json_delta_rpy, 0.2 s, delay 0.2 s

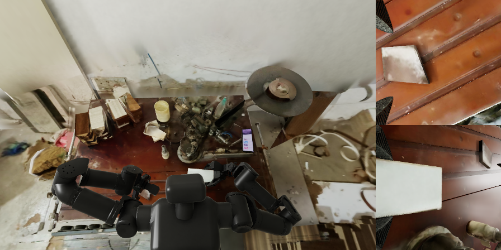R 284 -122 32, 9 69 -71, 99 -14 -1, 85. L 211 248 39, 0 0 -100, -88 48 0, 95. Camera -121 -8 1339, 52 -2 -85, -4 -100 0

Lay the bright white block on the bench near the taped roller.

{"right": {"position": {"x": 4.7, "y": 29.3, "z": -0.4}, "rotation": {"roll": 0.0, "pitch": 0.4, "yaw": -3.9}, "grip": 0.68}}
